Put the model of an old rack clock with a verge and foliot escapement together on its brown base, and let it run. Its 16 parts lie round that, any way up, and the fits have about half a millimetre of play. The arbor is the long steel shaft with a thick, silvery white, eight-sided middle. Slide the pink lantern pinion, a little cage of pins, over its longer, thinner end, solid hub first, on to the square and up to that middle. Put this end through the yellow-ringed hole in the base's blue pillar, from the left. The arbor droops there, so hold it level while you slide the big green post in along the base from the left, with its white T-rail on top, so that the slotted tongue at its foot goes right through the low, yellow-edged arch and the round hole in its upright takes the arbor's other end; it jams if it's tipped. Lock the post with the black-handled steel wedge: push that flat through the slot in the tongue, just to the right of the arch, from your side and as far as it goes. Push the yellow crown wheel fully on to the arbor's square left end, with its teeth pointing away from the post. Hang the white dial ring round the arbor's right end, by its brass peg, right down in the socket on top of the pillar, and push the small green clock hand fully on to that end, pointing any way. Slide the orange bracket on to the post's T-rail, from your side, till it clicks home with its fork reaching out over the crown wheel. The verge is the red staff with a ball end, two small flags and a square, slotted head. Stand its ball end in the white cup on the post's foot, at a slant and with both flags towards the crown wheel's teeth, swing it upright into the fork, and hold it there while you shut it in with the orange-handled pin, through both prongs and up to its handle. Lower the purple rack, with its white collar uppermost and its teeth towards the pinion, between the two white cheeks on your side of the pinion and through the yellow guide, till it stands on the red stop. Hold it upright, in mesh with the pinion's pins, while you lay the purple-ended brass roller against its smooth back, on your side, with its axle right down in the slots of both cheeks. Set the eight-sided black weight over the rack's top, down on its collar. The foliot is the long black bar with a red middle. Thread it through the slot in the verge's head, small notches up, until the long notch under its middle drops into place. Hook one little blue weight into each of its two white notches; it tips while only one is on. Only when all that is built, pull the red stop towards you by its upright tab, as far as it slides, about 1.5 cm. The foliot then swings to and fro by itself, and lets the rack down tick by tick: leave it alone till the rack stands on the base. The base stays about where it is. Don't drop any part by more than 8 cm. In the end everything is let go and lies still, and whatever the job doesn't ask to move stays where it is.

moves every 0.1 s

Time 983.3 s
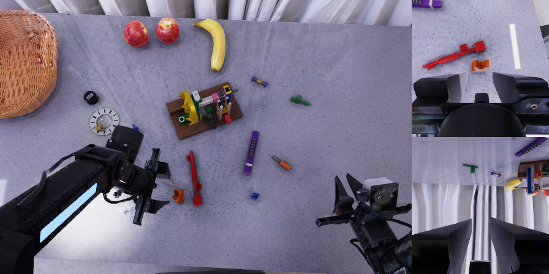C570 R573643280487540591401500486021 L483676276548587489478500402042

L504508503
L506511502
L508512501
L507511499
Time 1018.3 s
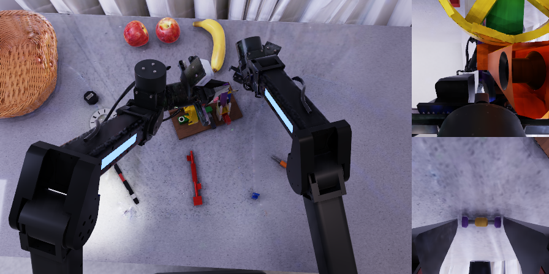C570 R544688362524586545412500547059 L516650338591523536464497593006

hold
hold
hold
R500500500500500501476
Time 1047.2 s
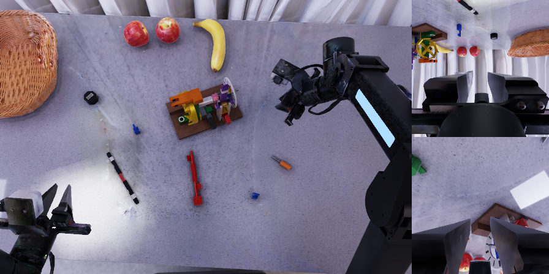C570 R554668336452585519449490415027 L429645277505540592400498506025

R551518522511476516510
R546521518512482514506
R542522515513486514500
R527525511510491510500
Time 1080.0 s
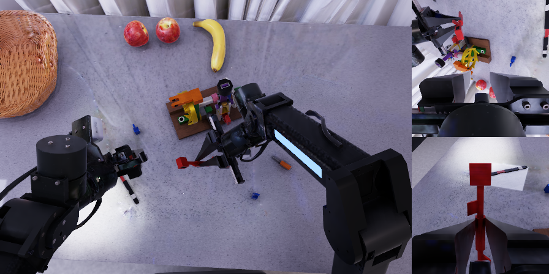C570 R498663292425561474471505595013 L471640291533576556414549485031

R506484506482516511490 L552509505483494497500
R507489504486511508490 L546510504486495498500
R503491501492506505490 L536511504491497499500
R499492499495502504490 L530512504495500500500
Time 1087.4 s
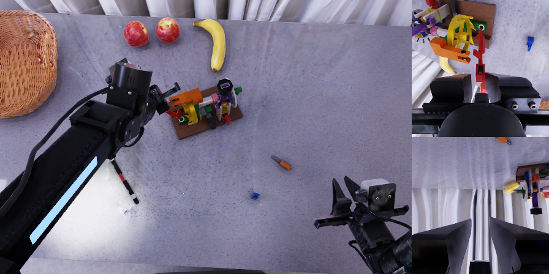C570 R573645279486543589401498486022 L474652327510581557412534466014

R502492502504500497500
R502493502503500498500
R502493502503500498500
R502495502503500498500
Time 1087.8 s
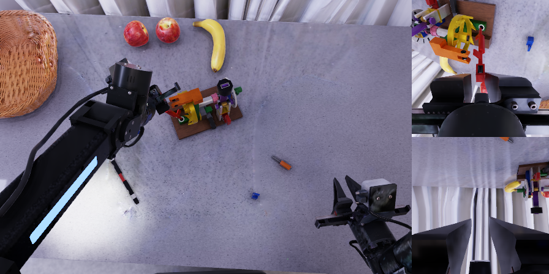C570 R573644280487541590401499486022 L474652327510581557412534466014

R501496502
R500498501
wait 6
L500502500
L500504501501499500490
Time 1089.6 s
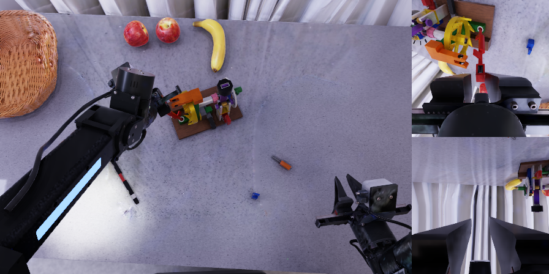C570 R573643280487540591401500486022 L474655327509581558413535466014

L500503500
L500502500
L500502500
L500502500
L500502499
L500502500
L500500500
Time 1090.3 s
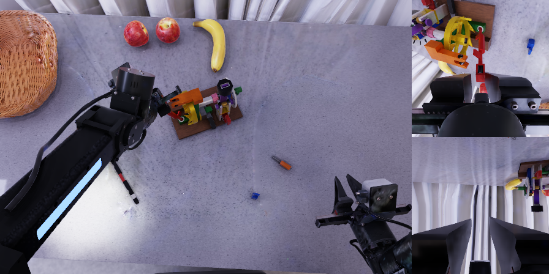C570 R573643280487540591401500486022 L474655327509581558413535466014

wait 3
L501500500499500502490
L502500500498500505490
L504500500497499507490
L505499500496499508490
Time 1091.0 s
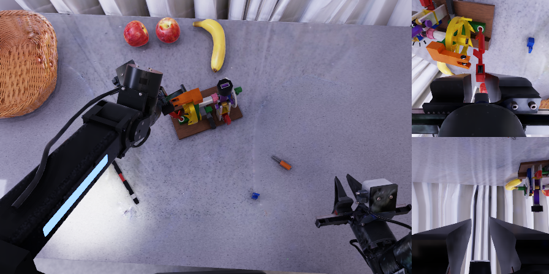C570 R573643280487540591401500486022 L475654327506582557411530465014

L502500499497500506490
L502501499497500505490
L503501500497500506490
L504500499497500507490
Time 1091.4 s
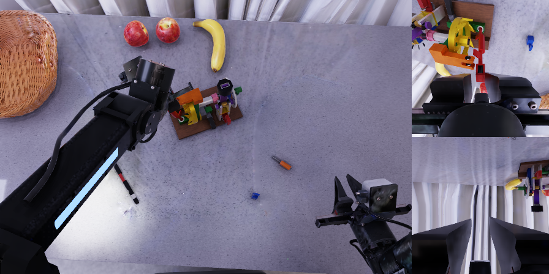C570 R573643280487540591401500486022 L477654328499583555409523465014

L504501499497500507490
L504501500496499507490
L504501500496499508490
L501501499497499506490
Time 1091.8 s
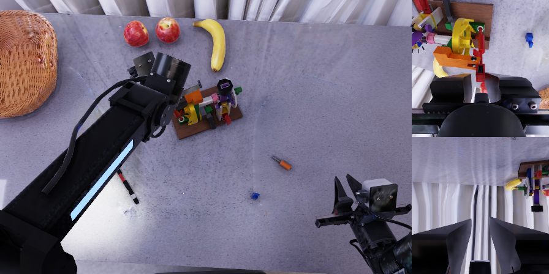C570 R573643280487540591401501486022 L480653329493585553408514464014

L501502498497500505490
L502502499497500506490
L504501499496500507490
L501501499497499505490
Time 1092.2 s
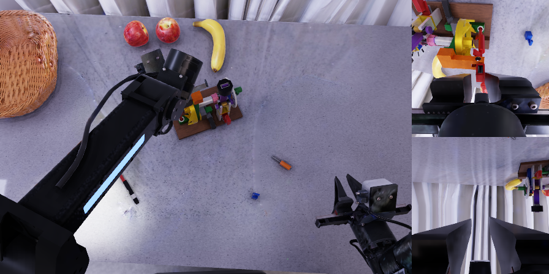C570 R573643280487540591401501486022 L482653330488585551407508464014

L501502499497499505490
L502501499497500505490
L503501499497500506490
L503501499497500506490
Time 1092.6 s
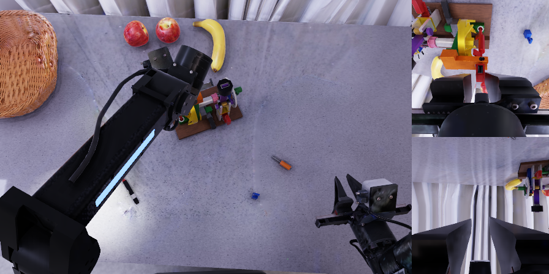C570 R573643280487540591401501486022 L483653331483585549407502465014

L503501500497499506490
L504500500497499505490
L503500501498500504490
L502500500
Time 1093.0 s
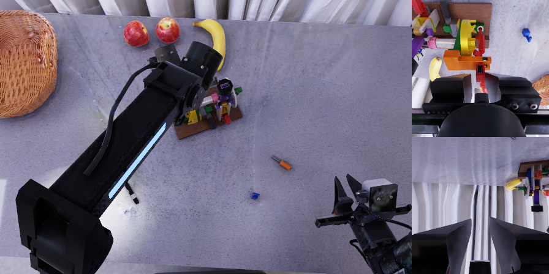C570 R573643280487540591401501486022 L485653331479586547407497463014

hold
L501501499
L501501499
L501501499
hold
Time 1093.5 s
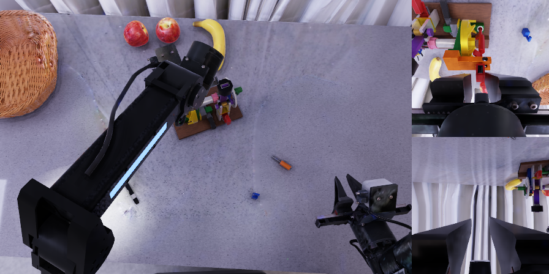C570 R573643280487540591401501486022 L485653331478586547407497463014

hold
hold
hold
R496505505497490494500
R491510510494481488500
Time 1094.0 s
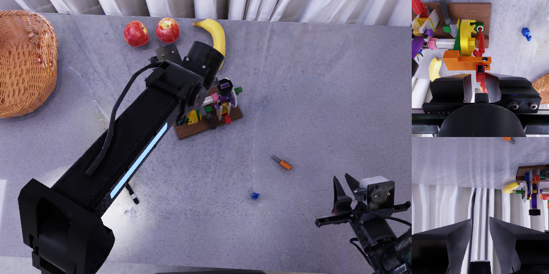C570 R572645281483544588402504480022 L485652331478585547407496464014

R489521517492471486500
R490531521492465487500
R491547523493463492507
R490556523496463496507
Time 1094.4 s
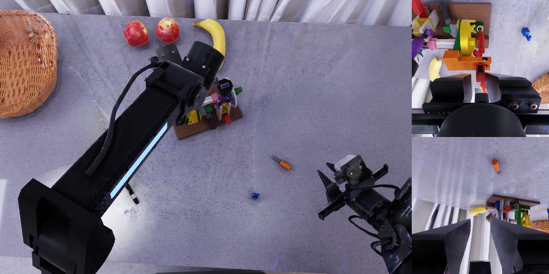C570 R570660290456558569420509441026 L485652331478585547407496464014

R489558516498470500507
R488555511500477503500
R486545504498486505500
R484538500495491506500
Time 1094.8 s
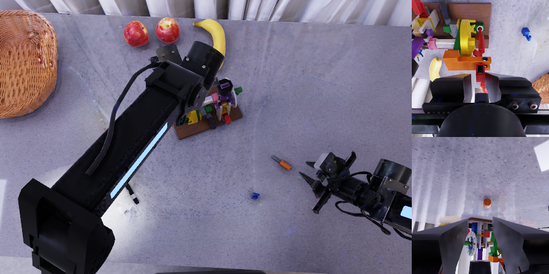C570 R567679294440560554436505423031 L485652331478585547407496464014

R488519498496496505500
R493507497498498504500
R496500498
R496500497499499503500
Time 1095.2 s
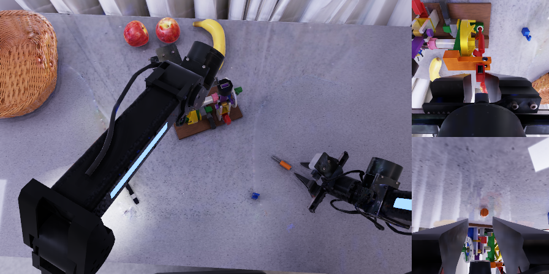C570 R565684295438560550439502421031 L485652331478585547407496464014

R496501496499500503500
R496501495499500503500
R497500497
hold
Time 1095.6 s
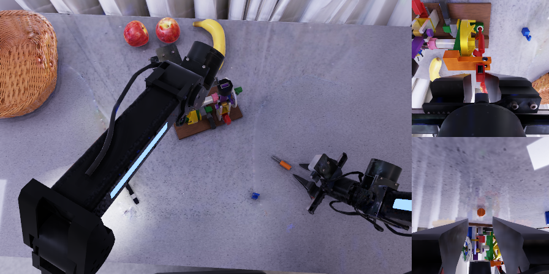C570 R564684294436559550439501421031 L485652331478585547407496464014

hold
hold
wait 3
R499502504500501500500
R498504509500502499500
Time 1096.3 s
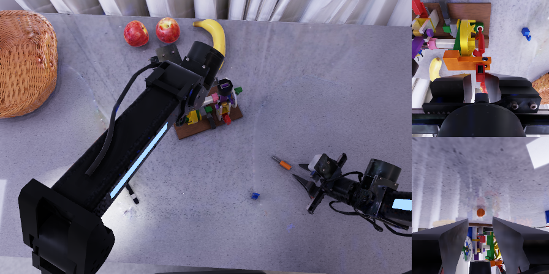C570 R563684294436558550438500421031 L485652331478585547407496464014

R494506511
R493508510
R494509507
R495508506
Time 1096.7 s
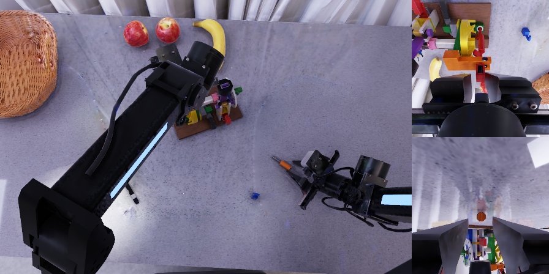C570 R560686297436558550438500422031 L485652331478585547407496464014

R496506504500500499500
R496505502
R498503501500499499490
R500501501500500499490
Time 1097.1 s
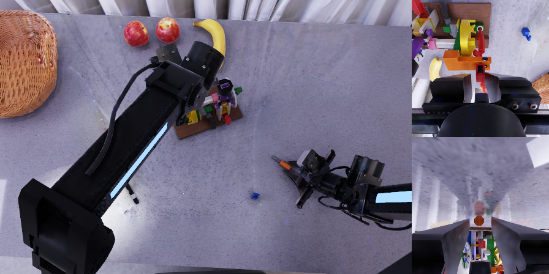C570 R559688297436558550438499421025 L485652331478585547407496464014

R501501501500500499494
hold
hold
hold
R501501500500500499479
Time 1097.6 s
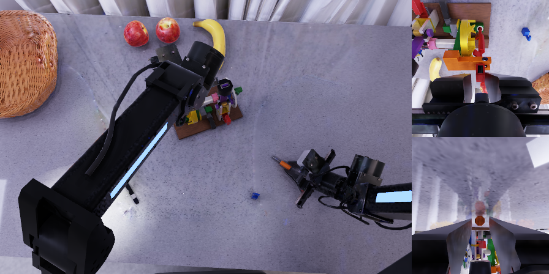C570 R559688297436558550438499421017 L485652331478585547407496464014

R501501500500500499479
R501501500500500499490
R501501500500500499490
R501501500500500499490
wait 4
R501490498495503501490
R501480495491506502490
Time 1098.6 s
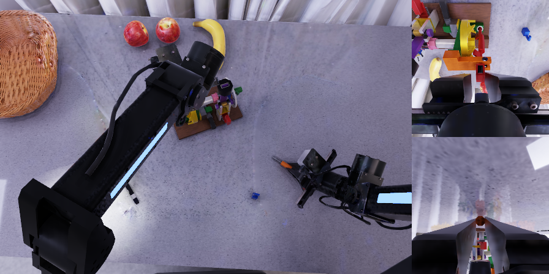C570 R559687297437560549438499422011 L485652331478585547407496464014

R489461505490514509490
R478449516489521515490
R464442523489527523490
R457442522489530529490
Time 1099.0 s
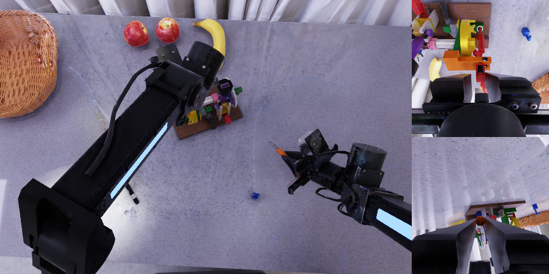C570 R550669301441558557422476443011 L485652331478585547407496464014

R448449524490527534490
R443453529493524538490
R439463529493519540490
R437468528494515541490
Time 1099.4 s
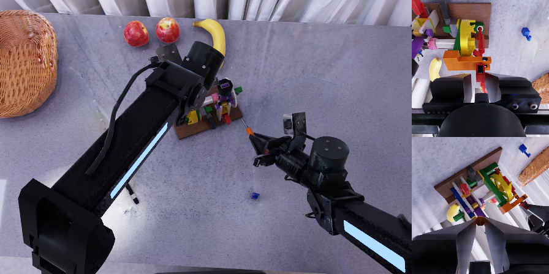C570 R528657309437540567428437470011 L485652331478585547407496464014

R434477520492510541490
R432480514492507541490
R437486506491504537490
R443489501491501534490
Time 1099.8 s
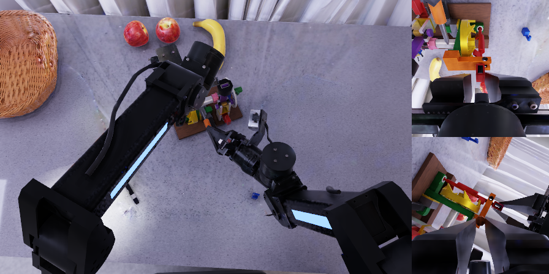C570 R505655312430521568458411484011 L485652331478585547407496464014

R455495503493498523490
R465500506495496514490
R481499505499498507490
R493498500500499503490
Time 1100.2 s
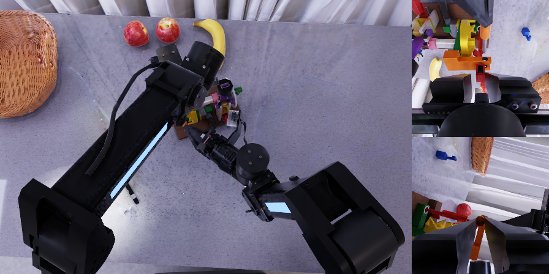C570 R491657313425513565477403492011 L485652331478585547407496464014

R498495500
R499494500
R499494500
R499494500
R499494500
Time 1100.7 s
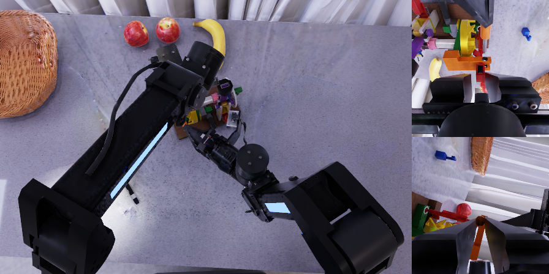C570 R491657313425513565477403492011 L485652331478585547407496464014

R499496500
R499498500
hold
hold
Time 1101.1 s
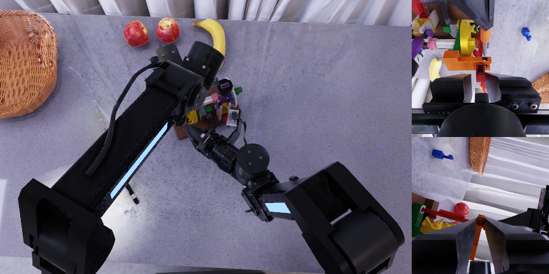C570 R491656313425511565478403491011 L485652331478585547407496464014

hold
R499500502
R498501505
R498503507
R499506507
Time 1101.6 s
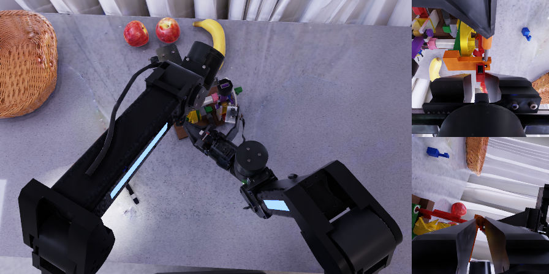C570 R490655315424510565479403490011 L485652331478585547407496464014

R500506505
R500505507
R500504510
R500504511
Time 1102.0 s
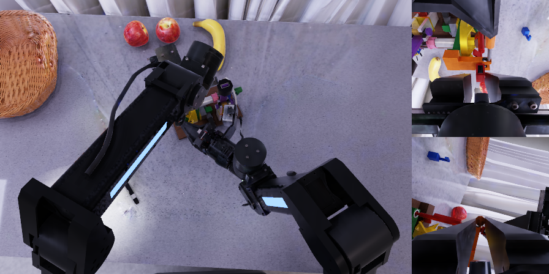C570 R488655315422510562479403490011 L484653332478585547407496464014

R500500500500500500490 L502499498
R500500500500500500490 L502499498
L503499498
L502499499
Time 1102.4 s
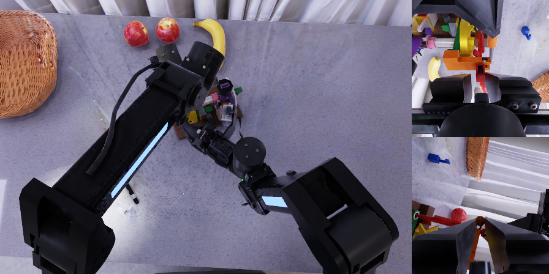C570 R488655315422510561479403490011 L484653332477585548407495464014

R500500502 L502500499
R501500502 L501500499
R502500501 L502500499
R503500499 L502500499
R505500500499504499490 L502500499
R507500501499505499490
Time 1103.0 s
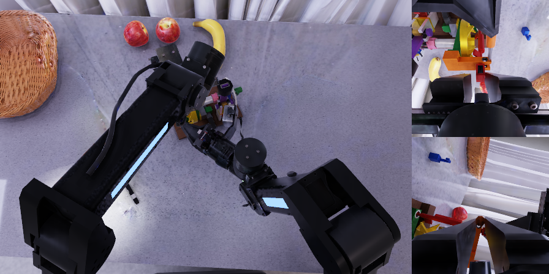C570 R488655315422511562479403490011 L485652332477585547407495464014

R506500501499505499490
R505501501499504499490
R503501500
R501502498
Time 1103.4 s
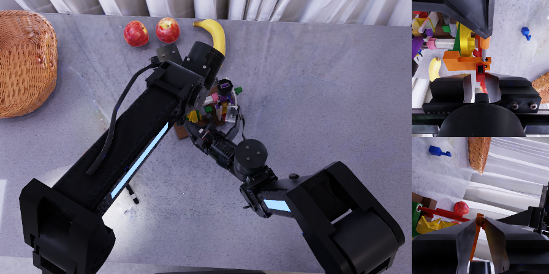C570 R490655316426512566478403492011 L485652331477585547407495464014

R500502498
hold
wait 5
R499500502500499500490
R498501505500498500490
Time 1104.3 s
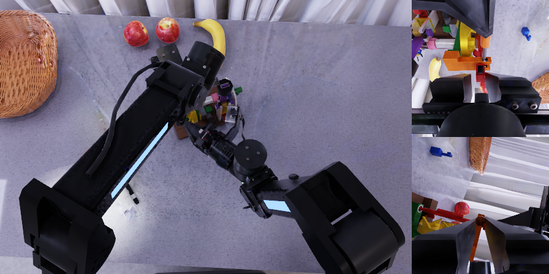C570 R490655315426512566477403492011 L485652331478585547407495464014

R498502507
R499503507
R499502506
R498502506
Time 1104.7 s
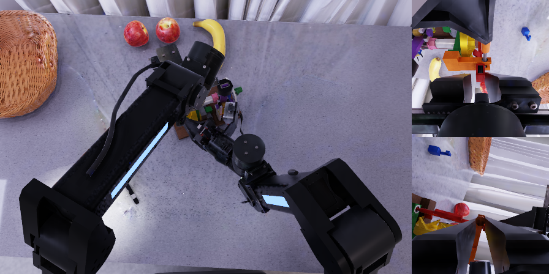C570 R489655318425512565478403492011 L485652331478585547407495464014

R498502507
R498502507
R498502507
R498502507
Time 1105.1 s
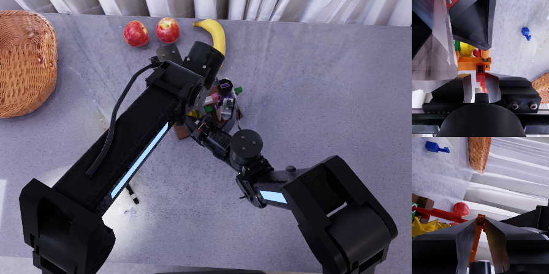C570 R488655320425512565478403492011 L485652331478585547407495464014

R499502505
R499502504
R499502505
R499502505
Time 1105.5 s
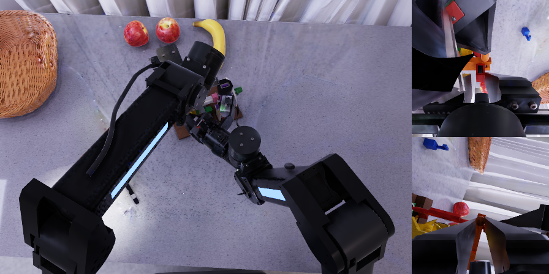C570 R487655322425512565478403492011 L485652331478585547407495464014

R499502505
R499502504
R499502505
R500500500
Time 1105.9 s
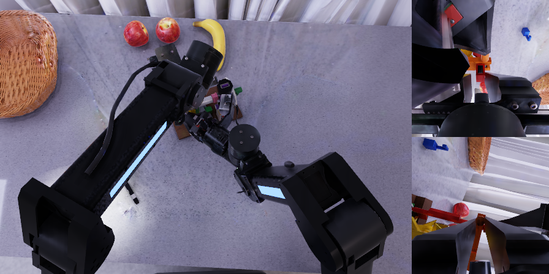C570 R487656323424512564478403492011 L484653332478586547407496464014

hold
hold
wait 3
R500500499 L500500499
hold
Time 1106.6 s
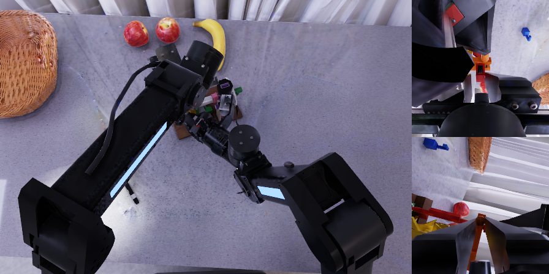C570 R487656322425512565477403492011 L485653332478586547407496464014

hold
R500500500500499500514 L500500500500500500514
R500500500500499500510 L500500500500500500510
R500500500499499500507 L500500501501500500508
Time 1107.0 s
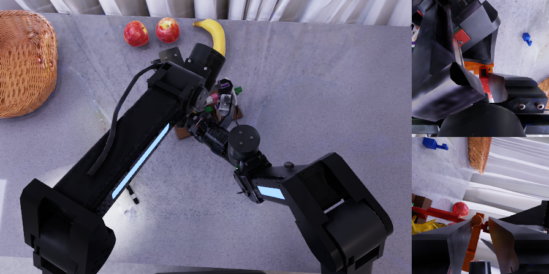C570 R487655322425512565477403492021 L486654329481587544406496466024

L493495507504497502500
L493494508504497502500
L494494507504497501500
R508496491502499500500 L495495506503498501500
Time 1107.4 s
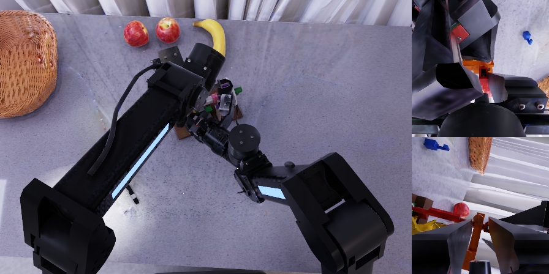C570 R487656322424513564477403493021 L486654330480587546406496465024

R516493482504498500500 L496497504
R531493480505499495500 L498489494500498501500
R542496482504501490500 L500482485498498500500
R555492488507505484500 L496482479497499499500
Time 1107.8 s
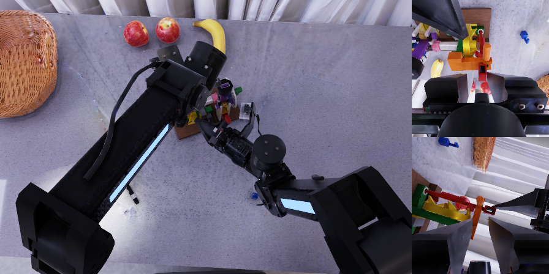C570 R501653315426516565470405488021 L486650328479587546407497464024

R562489490509506480500 L491485480497500498500
R565485490512507477500 L480499477494500497500
R565486488512507475500 L472509473492500497500
R563489482511506473500 L463517466490498496500
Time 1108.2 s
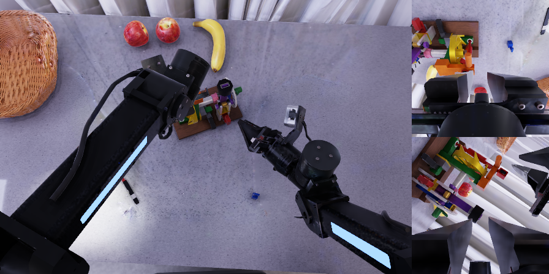C570 R526646312439524576444420480021 L479650319482590539407498463024

R563491478510506472500 L460521460489498495500
R562496471508506470500 L460527454488497493504
R560499466507505468500 L461532453488496493500
R556503459506505466500 L465537454486495491506
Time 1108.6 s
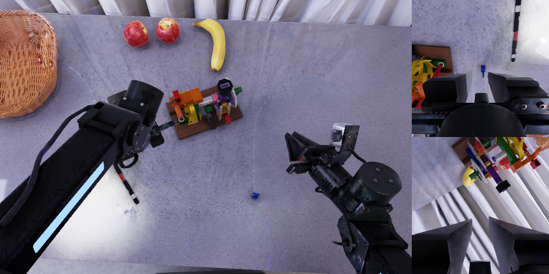C570 R548642303455532583420444478021 L465659303487596526409499458026

R552507454504504465500 L467541456486494490500
R545511454502504467500 L473543462486494490500
R539512456501504469500 L477543467488494490500
R529508466502504476500 L483538474490494494500
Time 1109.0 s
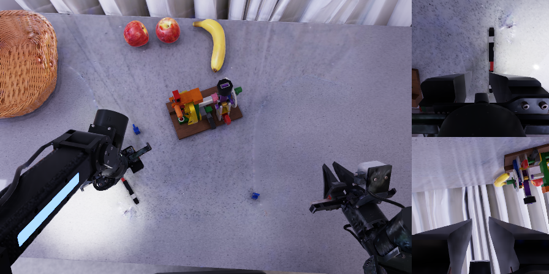C570 R569643285479540589402487483021 L452677287497600507415501448030

R523502475503505481500 L487535476491495498500
R512499487502503490500 L494519486495498500500
R504500496500501496500 L497507493
L499500497
